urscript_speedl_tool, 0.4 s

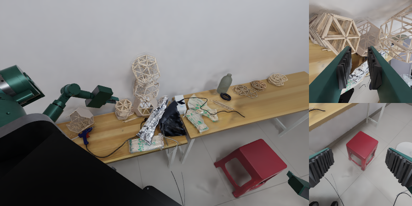R 688 773 168, 36 69 62, 86 1 -51, 80. L -259 725 626, 60 70 40, 70 -70 17, 23. Base. Head 30 50. Camera 969, 0 77 64, 100 1 0

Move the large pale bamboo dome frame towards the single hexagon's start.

speedl(in_tool([-0.001, 0.001, -0.001, 0.00, 0.00, 0.00]), a=5) # right
rq_move(0) # right
speedl(in_tool([0.027, -0.183, -0.100, 0.01, 0.12, -0.24]), a=5) # left
rq_move(183) # left
set_base([0.000, 0.000, -0.004])
set_head([0.00, 0.00])
